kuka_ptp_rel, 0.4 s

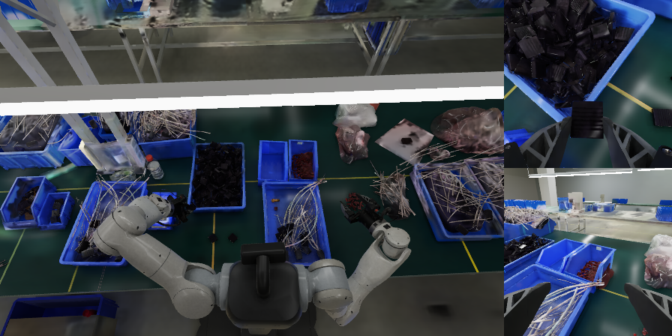R joints -97 -73 149 -119 -1 40 82, 359 -401 275, 88 37 -28, 39 -92 1, 82. L joints 125 48 -75 -102 -90 -13 -25, 419 324 137, 37 -41 -84, -81 -58 -8, 33. Camera -157 36 1321, 56 -2 -83, -4 -100 -1

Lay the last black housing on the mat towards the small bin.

L: PTP_REL {A1 3.42, A2 -2.57, A3 1.32, A4 1.78, A5 10.22, A6 -6.46, A7 -3.00}
L: GRIP(19.6)
